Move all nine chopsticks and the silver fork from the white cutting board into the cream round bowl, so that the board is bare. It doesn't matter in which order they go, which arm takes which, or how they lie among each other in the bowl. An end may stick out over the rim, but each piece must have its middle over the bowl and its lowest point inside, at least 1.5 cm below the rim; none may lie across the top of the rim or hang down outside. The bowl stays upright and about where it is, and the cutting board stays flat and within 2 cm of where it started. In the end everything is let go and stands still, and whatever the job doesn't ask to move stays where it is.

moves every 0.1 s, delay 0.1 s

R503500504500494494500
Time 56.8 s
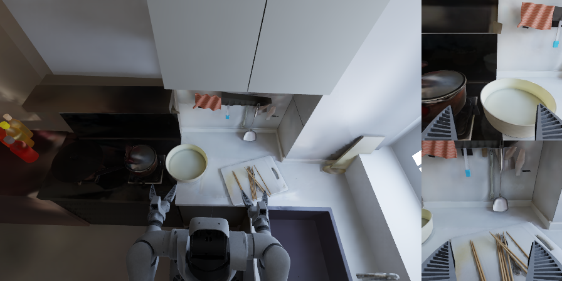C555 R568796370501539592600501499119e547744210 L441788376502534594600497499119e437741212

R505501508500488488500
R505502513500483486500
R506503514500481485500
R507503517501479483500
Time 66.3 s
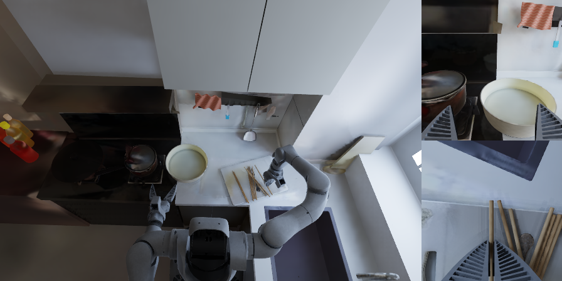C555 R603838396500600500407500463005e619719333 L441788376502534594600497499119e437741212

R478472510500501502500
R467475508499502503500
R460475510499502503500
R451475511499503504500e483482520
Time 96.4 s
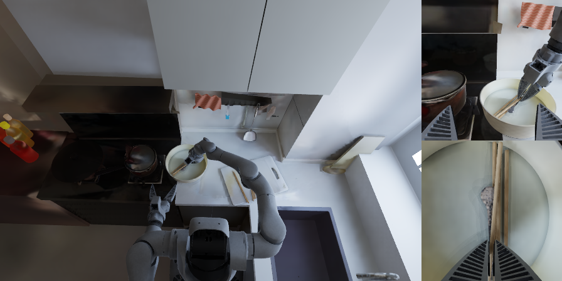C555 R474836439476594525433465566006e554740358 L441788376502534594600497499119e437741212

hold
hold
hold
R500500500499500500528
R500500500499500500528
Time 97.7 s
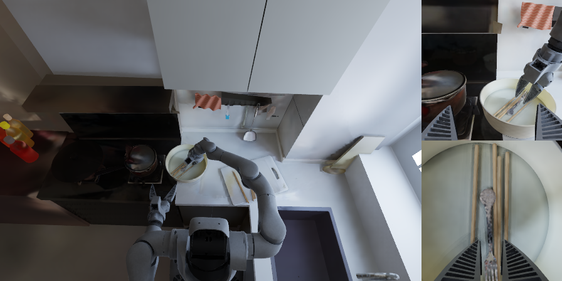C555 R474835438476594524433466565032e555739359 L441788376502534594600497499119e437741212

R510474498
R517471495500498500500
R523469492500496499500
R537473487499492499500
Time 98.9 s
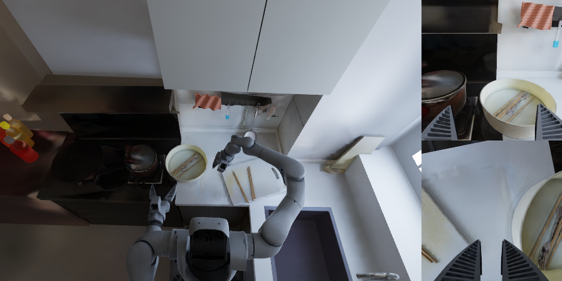C555 R521820414476597509407475528032e600724351 L441788376502534594600497499119e437741212

R563497475499485493500
R563499474499486492500
R562501475500487492500
R561508474500489493500
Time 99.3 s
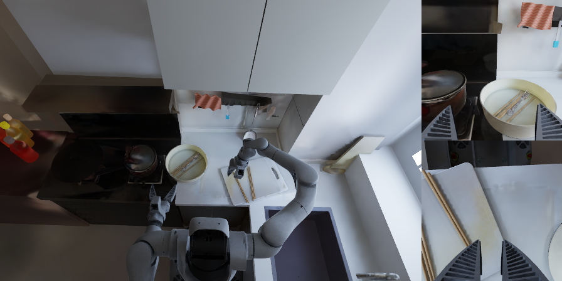C555 R548821401486599502401486506032e612722342 L441788376502534594600497499119e437741212

R560513474500491493500
R552519476500494494500
R546522478500495494500
R537522480500497495500
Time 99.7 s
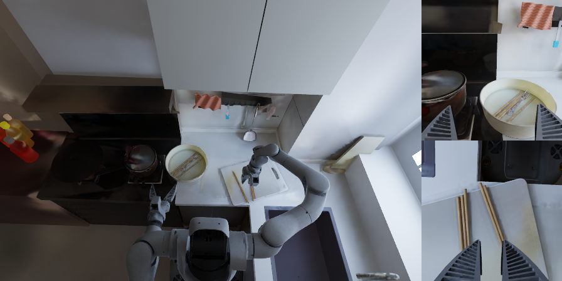C555 R568826393494600502400494497032e619722334 L441788376502534594600497499119e437741212

R529520482499498496500
R521516486
R517514488500499498500
R510509492
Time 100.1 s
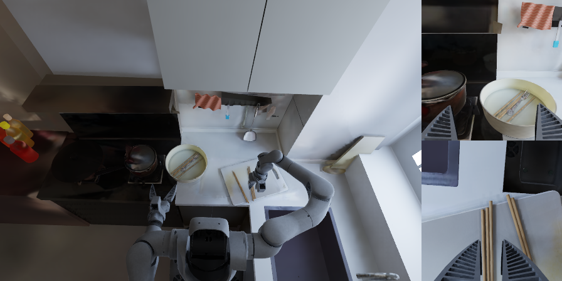C555 R578833388499600501400499494032e622724328 L441788376502534594600497499119e437741212

R503504495
hold
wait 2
R500508500
R500515500500499500500
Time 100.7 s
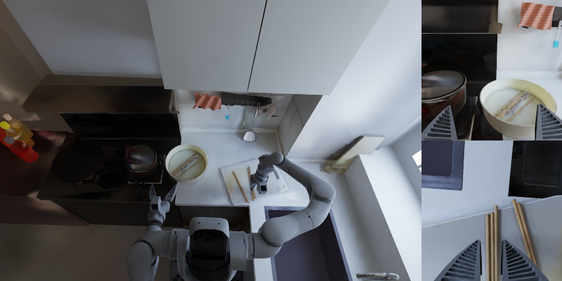C555 R580835386500600502400500494032e623725327 L441788376502534594600497499119e437741212

R499517499
R500515499
R500512499
R500510499
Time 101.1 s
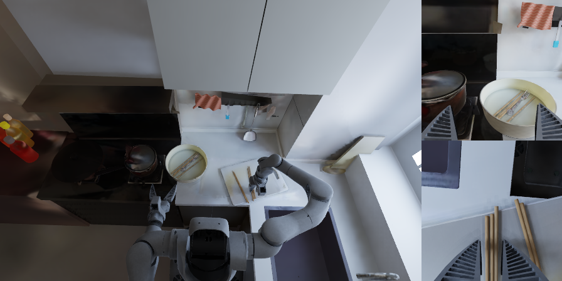C555 R580840386500600502400500493032e622727327 L441788376502534594600497499119e437741212

R500508499
R501506500
R501504500
hold
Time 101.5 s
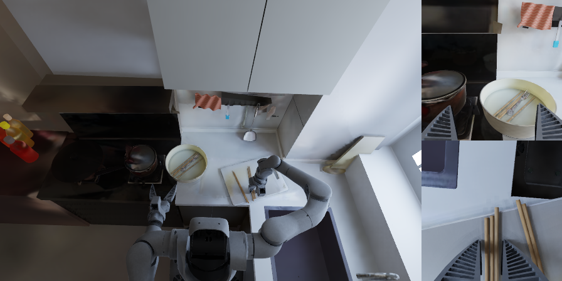C555 R580843386500600501400500493032e622728327 L441788376502534594600497499119e437741212

hold
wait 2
R500501500500500500495
R500503500500500500495
R500502500500500500493
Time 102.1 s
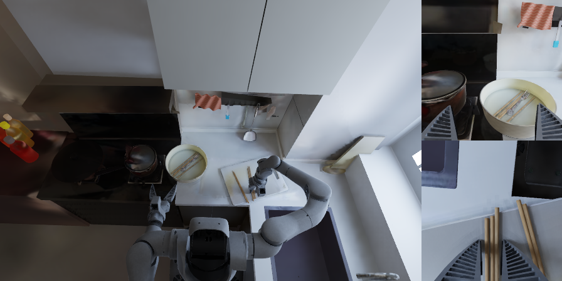C555 R580843386500600501400500493029e622728327 L441788376502534594600497499119e437741212

R500501500500500500493
R500499499499500500493
R500498499500500500493
R500500500
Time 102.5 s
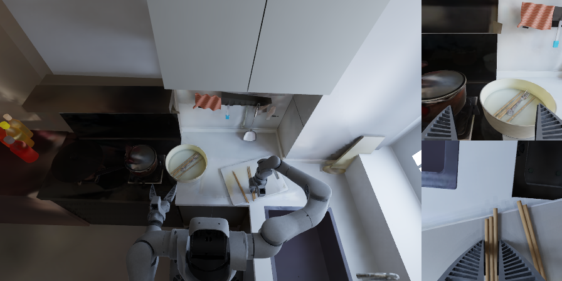C555 R580844385500600501400500493018e622728327 L441788376502534594600497499119e437741212

R500500500500500500504
hold
hold
hold
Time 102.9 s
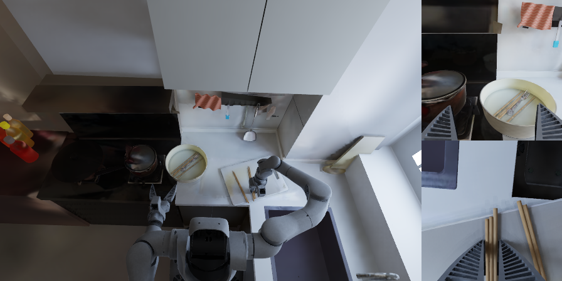C555 R580844385500600501400500493019e622728327 L441788376502534594600497499119e437741212

hold
R500500500500500500495
R500500500500500500495
R500500500500500500493
R500500500500500500493
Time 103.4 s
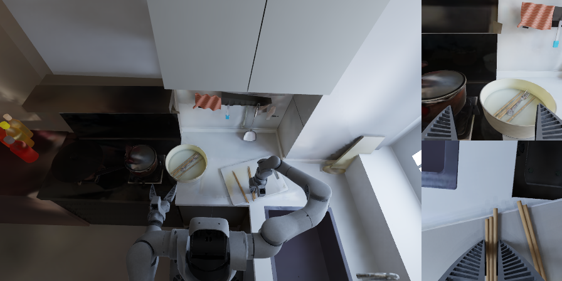C555 R580844385500600501400500493017e622728327 L441788376502534594600497499119e437741212

R500500500500500500495
R500500500500500500495
R500500500500500500507
hold
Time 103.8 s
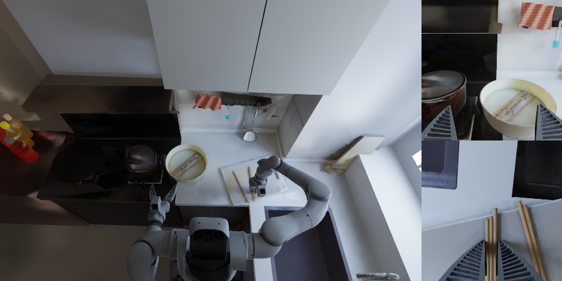C555 R580844385500600501400500493016e622728327 L441788376502534594600497499119e437741212

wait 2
R500496500
R500492500
R500487500
R499484500
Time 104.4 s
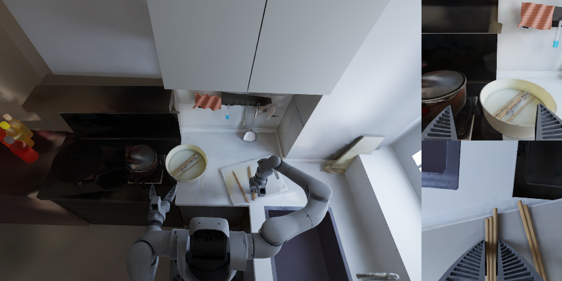C555 R580842385500600501400500493016e622728327 L441788376502534594600497499119e437741212

R497480501
R496478502
R490476504
R484475505500501501500
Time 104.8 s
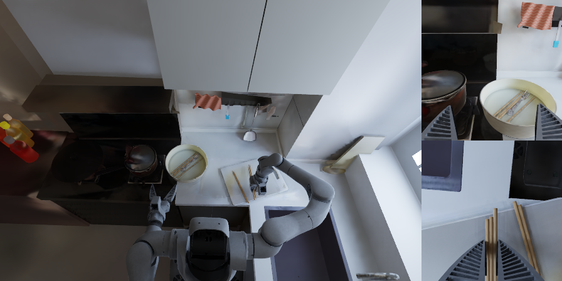C555 R579834385500600501400500494016e622725327 L441788376502534594600497499119e437741212

R473475508500501502500
R466475511501501503500
R456475514501502503500
R449476515501504503500
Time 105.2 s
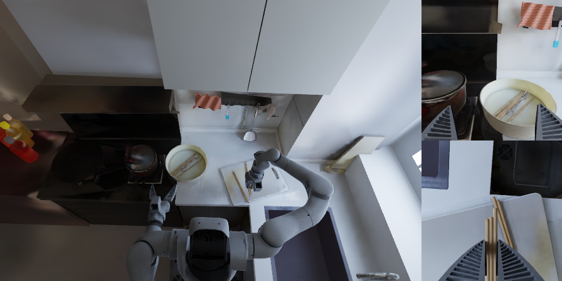C555 R569827387498600500400498496016e620722332 L441788376502534594600497499119e437741212

R442480516501506503500
R440483516501508503500
R438488516501509503500
R439492516500510503500
